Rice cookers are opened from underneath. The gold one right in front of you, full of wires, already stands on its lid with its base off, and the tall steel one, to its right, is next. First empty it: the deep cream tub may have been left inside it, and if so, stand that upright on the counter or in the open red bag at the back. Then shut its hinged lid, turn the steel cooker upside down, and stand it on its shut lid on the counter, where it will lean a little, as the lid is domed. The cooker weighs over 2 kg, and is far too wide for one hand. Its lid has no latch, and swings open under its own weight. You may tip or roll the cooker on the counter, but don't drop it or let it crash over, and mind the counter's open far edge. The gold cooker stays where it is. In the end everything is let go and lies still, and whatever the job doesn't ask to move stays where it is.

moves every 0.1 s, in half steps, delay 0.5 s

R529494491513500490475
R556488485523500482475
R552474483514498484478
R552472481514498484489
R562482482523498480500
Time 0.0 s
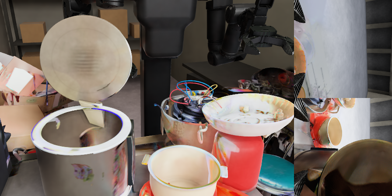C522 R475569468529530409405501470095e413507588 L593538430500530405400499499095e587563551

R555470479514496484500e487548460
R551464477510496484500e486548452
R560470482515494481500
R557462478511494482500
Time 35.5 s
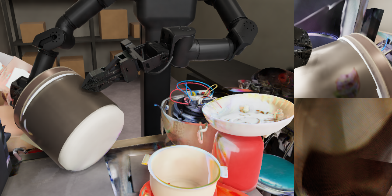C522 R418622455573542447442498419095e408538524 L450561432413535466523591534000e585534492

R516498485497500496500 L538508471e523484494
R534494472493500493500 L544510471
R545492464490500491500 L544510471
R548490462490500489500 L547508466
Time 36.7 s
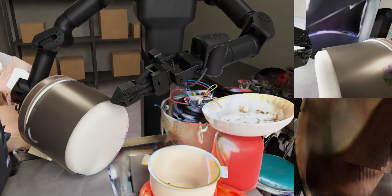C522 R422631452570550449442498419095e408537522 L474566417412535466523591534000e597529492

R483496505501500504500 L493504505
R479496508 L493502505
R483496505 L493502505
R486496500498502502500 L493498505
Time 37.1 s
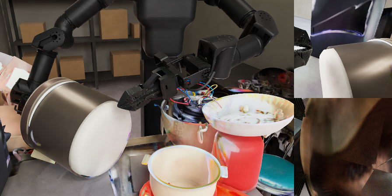C522 R421630452570550450443498418095e409538521 L478568413413535465523591534000e598528492

R488500504501502504500e487488508 L491496506
R487500510 L493496505
R484500511503500504500 L493498505
R489502508 L494498503
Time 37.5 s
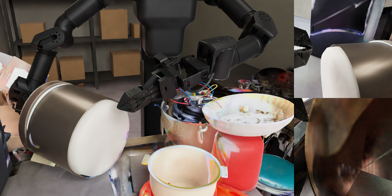C522 R418631455570552451443498418095e408537522 L478569414413535465523591534000e597529492

R495502507 L496500503
R497502505 L496500503
R499504504
R498504502
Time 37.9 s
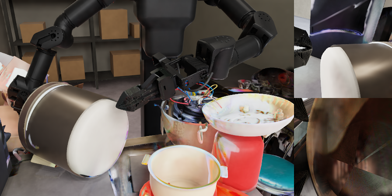C522 R416630455568553450442497418095e408537523 L477568414413535465523591534000e597529492

R498502502
hold
hold
hold
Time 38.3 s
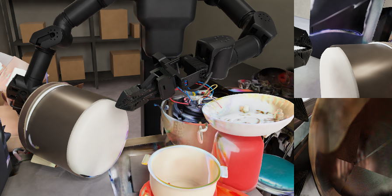C522 R415630455568554450442497418095e407536523 L477568414413535466523591534000e597529492

hold
R501488496493498497500 L511510494500496500500
R504476489487496496500 L522518488500494498500
R511484482489498498500 L530524487500492498500
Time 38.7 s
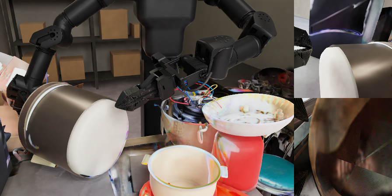C522 R415630455568554450442497418095e407536523 L476568415413535466523591534000e597529492

R514494484 L532526485499492496500
R520496485 L530528487499492496500
R522496484 L530526487499492496500
R527494481 L531526489502492498500
R536494474 L528526487502494498500
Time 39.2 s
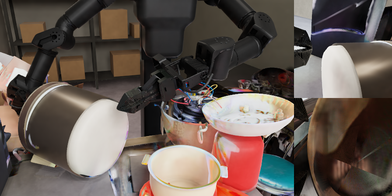C522 R415628455570551450444495417095e409538523 L478570413414535463522591535000e598530492

R545492466 L530526487499494496500
R551490463 L532528485499492496500
R555488465 L532528487501492496500
R555488465 L530526487502492498500
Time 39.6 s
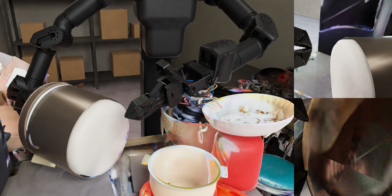C522 R418628453569552449444494417095e407536522 L484575411417537459523591536000e600531494

R553490465 L534528484499492496500
R553488463 L534530484499492496500
R555488463 L523518490
R553488465 L512508496
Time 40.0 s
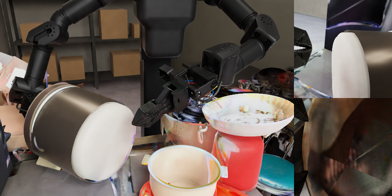C522 R425629449569552449444494418095e404532520 L489579408420539455523590537000e601531495

R538488473 L506502499
R529488479 L504502499
R527490479 L504502499
R527490481 L498502502
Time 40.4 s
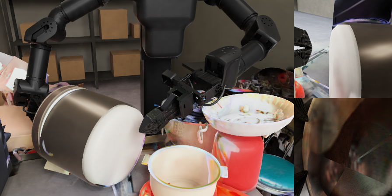C522 R434629444569552450444494417095e402529518 L494584406423540451523590538000e602532496

R523488482 L493502507
R518488487 L487500510
R518488489497500494500 L486498512500502502500
R518486489497500494500e505508503 L488498512500504502500
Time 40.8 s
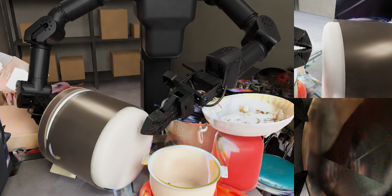C522 R439629440569552450444494417095e402528516 L495584405423541451523590538000e602532497

R518486489495500495500 L486496512
R519486491495500495500 L484496513500504502500
R521486491495498495500 L480494515
R519486491497498494500 L480496515
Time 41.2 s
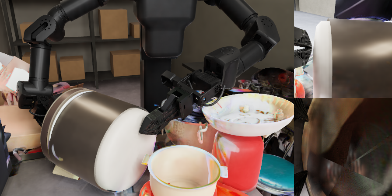C522 R442628439569552450444494417095e402527516 L494584406423541450523590538000e602533497

R519486491497500494500 L482496515
R518488489 L482496515
R519488491 L482496515500506502500
R519488491 L480496515500506502500
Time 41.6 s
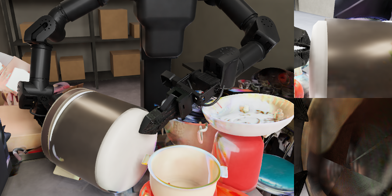C522 R442628438570551449444494417095e402528516 L493584407423540451523590538000e602533497

R519488491 L482496515
R519488491 L480496515
R519488491 L480496515
R522482488495498495500 L462492529500506502500
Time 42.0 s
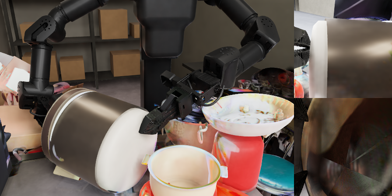C522 R443628438570551449444494417095e402528516 L493584407423540451523590538000e602533497

R528478485495498493500 L444490542501508504500
R526478488495498493500 L441486546503510506500
R526478488492498491500 L439482550503514506500
R524476488492498491500 L434476555503516506500
R524476488492498489500 L428470558501516506500
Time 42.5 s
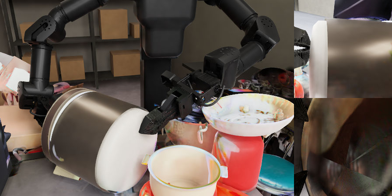C522 R443628438570551449444494417095e403528516 L493584406423540451523590538000e602533497

R522476488490498487500 L425460563501516508500
R520478489490498487500 L421454564501518508500
R522478488488500488500 L423450563503518508500
R520478489488500486500 L425450563503516508500
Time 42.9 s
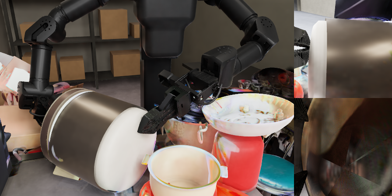C522 R442628439570550449444494417095e403529517 L492584407424541449523590538000e602533497

R518476489487498482500 L423446563501516508500
R516476489485498482500 L423444563501516508500
R527476481483500485500 L438450553503516508500
R537476476483500485500 L451456545503516506500
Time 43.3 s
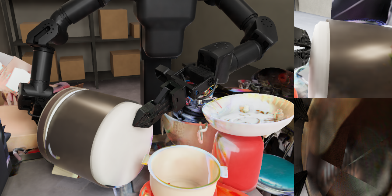C522 R441627439572547448444494417095e405532517 L488579409423541451523590538000e602533497

R549472468486500486500 L467462532501514504500
R556470460488500488500e522514486 L474462527501512506500
R555468463488498488500 L478464526501512506500
R551468465488498490500 L480468526501510504500
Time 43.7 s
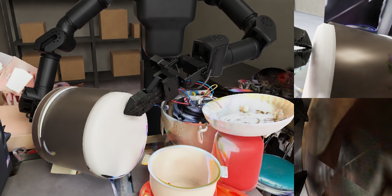C522 R440627440575539447444494417095e412540518 L482572413421540454523590538000e601532496

R543466469488498490500 L472466529499510504500
R532464474488498490500 L461464535497512507500
R512460484489500492500 L446462543495510507500
R496458490489500492500 L433458549493508509500
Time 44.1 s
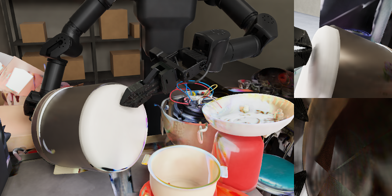C522 R444626438576534444443494418095e418545517 L480566414419539457523590538000e601530495

R476456504489500492500 L428460552493508509500
R465460510491502493500 L435468549493508507500
R458456517491502493500 L446476539495506505500
R451450522489500494500 L453482534497504505500
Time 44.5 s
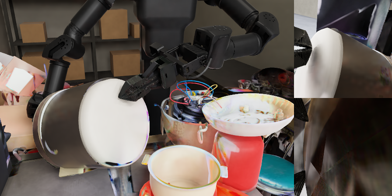C522 R447625436577530444443494418095e420546516 L478561415417537458522591536000e602529494

R459460519491500493500 L464488528
R462464516495502497500 L472492525498504502500
R462464518 L477494520
R458456525498500498500 L477494520498504502500
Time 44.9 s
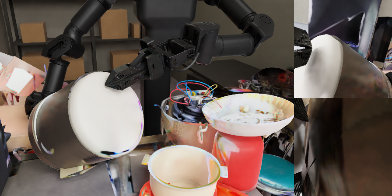C522 R442619439578525443443493418095e419546518 L468553421415531458519594530000e598531494

R454458526 L475494522
R454456528 L471494523
R452454528501500504500 L466492526498502502500
R461466525 L460494529
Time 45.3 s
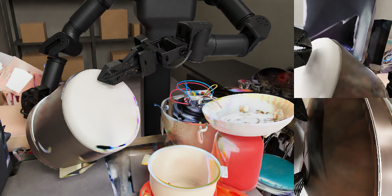C522 R434611443579520442442492419095e415543522 L463551424414528457517594528000e595532493

R468478517503500504500 L460498529
R478496514505500503500 L464508526
R477504510503500506500 L468516526e481500495
R479514506499504506500 L471524523e481500495
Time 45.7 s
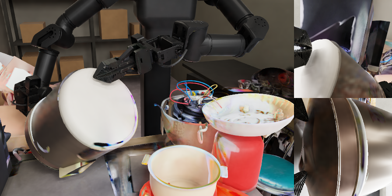C522 R425603448579519442442492419095e406536526 L459550426414527457516595527000e593532493

R478520504495508507500 L475530520
R486532500493510509500 L492512513
R489540496492512511500 L506490509
R497546494498508511500 L512474502
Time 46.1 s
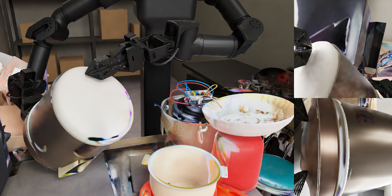C522 R419600453579523443443492418095e402530529 L453548430413525457515596525000e589534493

R503550495506502509500 L514470498
R514546488508500509500 L514470500
R521540478508502509500 L514470500
R524534476506500509500e491490493 L531470503
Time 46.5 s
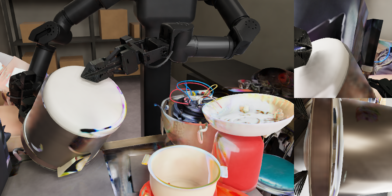C522 R414606454574528439440487421095e405534529 L450551433413526459516595526000e587534492

R525532482508498509500 L547470504
R517526479503500506500 L551480504
R512522484503498506500 L545486505
R507510481 L525494504e527488502
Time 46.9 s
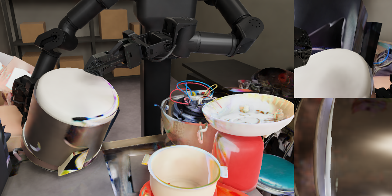C522 R415618455570537439439487422095e410540528 L452546434413526459516595526000e590532492

R503502491500500502500 L521498505e523490502
R494504499501500504500 L523498504
R490504504503498504500 L527500502
R494500499 L514498502
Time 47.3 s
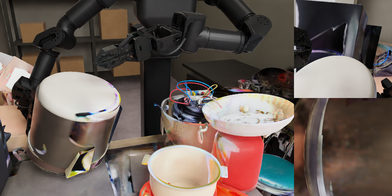C522 R418626453567546442440488421095e409539526 L460542435413526458516595526000e597531493

R499496494 L511498502
R500492490496502501500 L511498504
R498490488e488490504 L515498504
R498492498498498500500 L515498504
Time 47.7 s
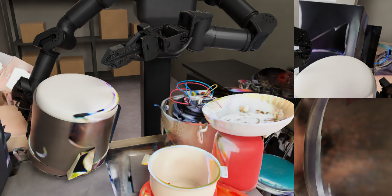C522 R417629454566550443440488421095e409539526 L465541435413526458516595526000e602530494

R495494497498500502500 L515498504
R501492494e492492501 L511498502
R501492496 L504498501
R503494495
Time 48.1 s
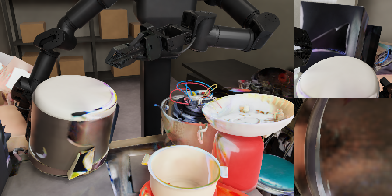C522 R416631455564552444440489421094e409539526 L468541436413526458516595526000e605529495

R505494493
R505494493
R505494493
R503496495
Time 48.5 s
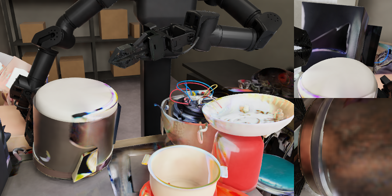C522 R414631455564553444440488421094e408538526 L470541436413526458516595526000e607529496

R503496493
R503496493
R503496495
R502496498
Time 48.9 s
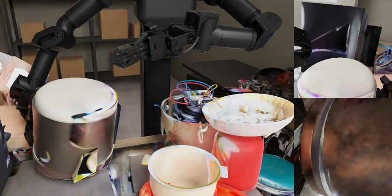C522 R414631455564553444440488421094e408538526 L470541436413526458516595526000e607529497

hold
R496502503
R496502503
hold
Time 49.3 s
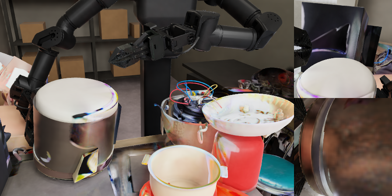C522 R415630455564552444440488421094e408538526 L470541436413526458516595526000e607529497

hold
hold
hold
R491502508504500501500 L520494501500498500540
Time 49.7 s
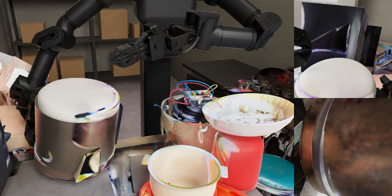C522 R415630454564552444441487420094e408538526 L470541436413526458516595526000e607529497

R480502513507500505500 L540488499500498500540
R465490522507500507500 L552486496500500500540
R458484531507498507500 L552486496500500500536
R460464529505498505500 L548484494498498500524
R465448520 L540486497498500500515
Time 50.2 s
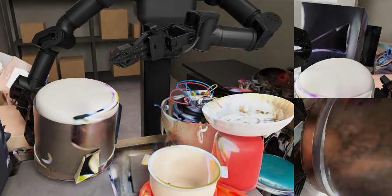C522 R415630454564552444440488421094e408537526 L471541437413526458516595526002e608529497

R468444517 L532490499500500500506
R479468518 L520492497
R486474514 L514492500
R487474510 L516494499
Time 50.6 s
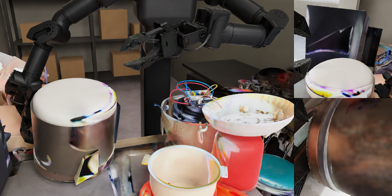C522 R409626456563555445441488421094e402531527 L480538436413526458516595527048e615527500

R485472509 L518496497
R487480508 L514496498
R491484510 L510496498
R491488508 L508496499
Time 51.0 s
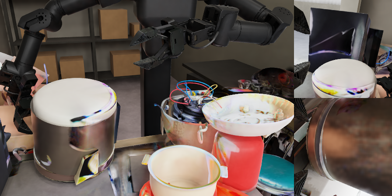C522 R405617458562555445441488420094e395519528 L486536436413525458515595526058e620525503

R491490508 L508498499
R491490508 L508498499
R491488508 L508498499
R491492508 L506496499
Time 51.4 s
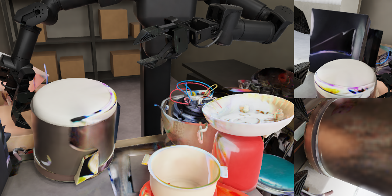C522 R404611458563555445441488420094e393513527 L489536436413526458515595526058e622524504

R493498505
R495502507
R495504507
R495504507
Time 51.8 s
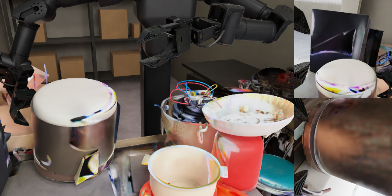C522 R403608458563555445441488420094e392510527 L490535436413526458515595527058e623523505

R495504505
R495504505
R497504505
R498502502
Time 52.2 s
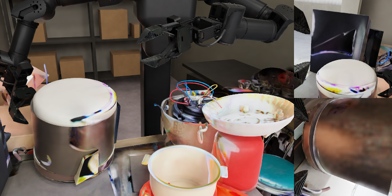C522 R403607458563556445441488420094e391508527 L491535436413526458515595526058e623523505

hold
hold
hold
hold
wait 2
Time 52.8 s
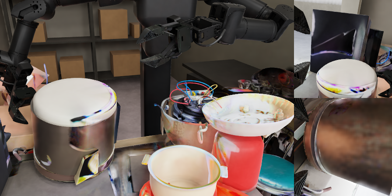C522 R402607459562556446441488420094e391508527 L491535436413526458515595526058e623523505

hold
hold
hold
hold
